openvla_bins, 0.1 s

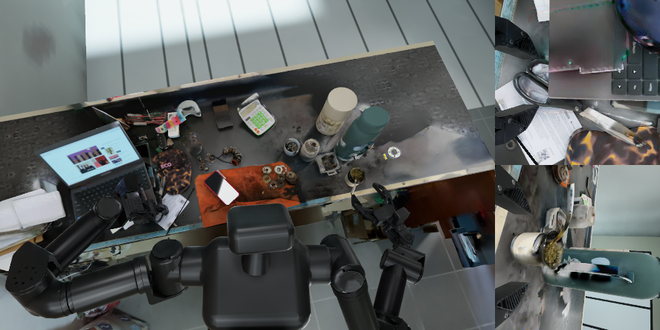R 463 91 1163, -41 -74 53, 90 -41 13, 95. L -374 209 1172, 0 32 95, 92 -36 12, 69. Camera 1186, -1 -32 -95

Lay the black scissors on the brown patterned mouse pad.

128 128 128 128 128 128 235 130 129 128 128 127 122 68
